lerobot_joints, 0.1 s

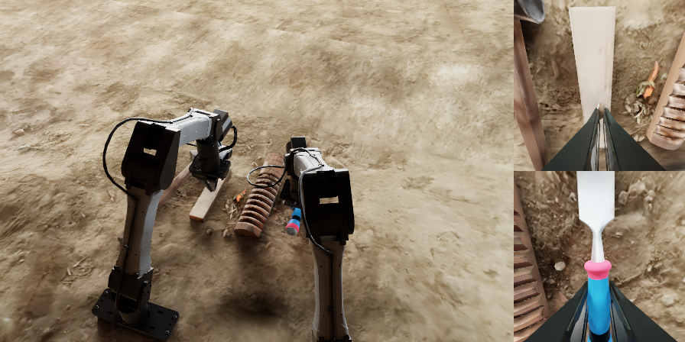R joints 24 130 98 -48 4 24, 436 -49 324, 19 0 -98, 0 -100 0, 28. L joints -3 124 95 -61 0 -4, 412 209 348, 1 0 -100, 2 -100 0, 9. Camera -373 -202 1334, 65 23 -72, 33 -94 0
{"right_j1.pos": 24.3, "right_j2.pos": 129.9, "right_j3.pos": 98.2, "right_j4.pos": -48.1, "right_j5.pos": 4.4, "right_j6.pos": 23.9, "right_grip.pos": 29, "left_j1.pos": -2.7, "left_j2.pos": 123.8, "left_j3.pos": 94.9, "left_j4.pos": -60.7, "left_j5.pos": 0.1, "left_j6.pos": -3.9, "left_grip.pos": 9}

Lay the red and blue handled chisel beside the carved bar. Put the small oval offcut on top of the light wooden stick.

{"right_j1.pos": 24.8, "right_j2.pos": 129.6, "right_j3.pos": 97.2, "right_j4.pos": -47.3, "right_j5.pos": 5.2, "right_j6.pos": 24.6, "right_grip.pos": 0, "left_j1.pos": -1.7, "left_j2.pos": 125.8, "left_j3.pos": 95.3, "left_j4.pos": -60.5, "left_j5.pos": 0.1, "left_j6.pos": -2.1, "left_grip.pos": 4}
